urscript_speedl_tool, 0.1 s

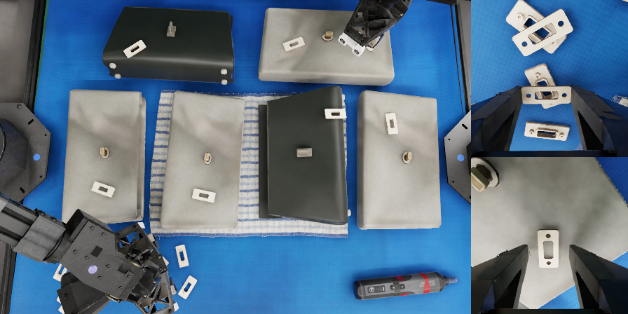R 239 711 381, 2 100 -1, 67 0 74, 30. L -149 761 -38, -2 100 1, -42 -2 91, 36. Camera 778, -1 98 21, 100 1 0

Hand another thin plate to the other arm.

speedl(in_tool([0.002, -0.033, -0.069, -0.03, 0.19, -0.08]), a=5) # right
rq_move(124) # right
speedl(in_tool([0.000, 0.011, -0.081, 0.00, 0.00, 0.00]), a=5) # left
rq_move(144) # left
